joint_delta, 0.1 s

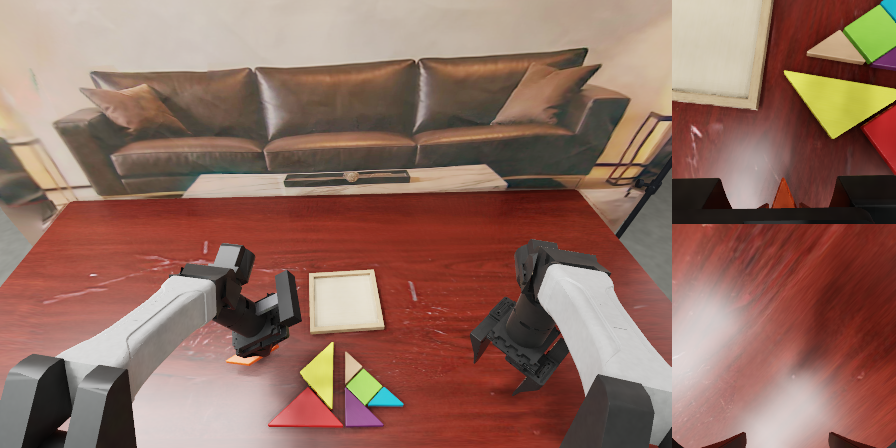R joints -15 116 98 -69 3 35, 357 -298 87, 3 -6 -100, -76 -65 2, 71. L joints -9 120 93 -49 24 67, 431 121 44, 16 -44 -88, -97 -21 -7, 24. Camera 72 -33 702, 73 1 -68, 1 -100 -1

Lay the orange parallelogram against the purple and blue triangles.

R500500500500500500499 L439416478511503493489
